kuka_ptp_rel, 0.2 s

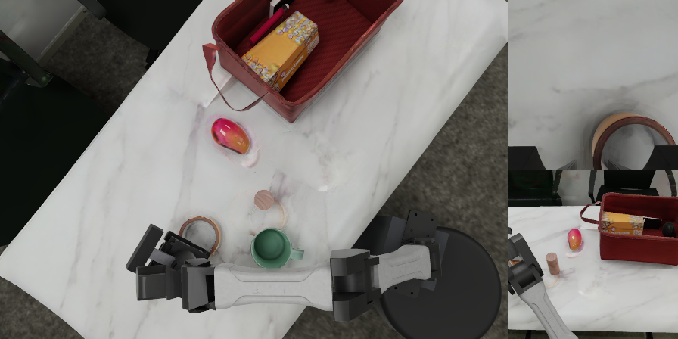R joints 20 138 126 -57 13 30, 494 164 47, 40 -9 -91, -21 -98 0, 34. Camera 391 17 944, 3 -10 -99, -95 -31 0

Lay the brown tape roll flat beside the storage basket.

PTP_REL {A1 -0.14, A2 0.61, A3 -0.20, A4 0.83, A5 -0.06, A6 -0.15}
GRIP(34.6)
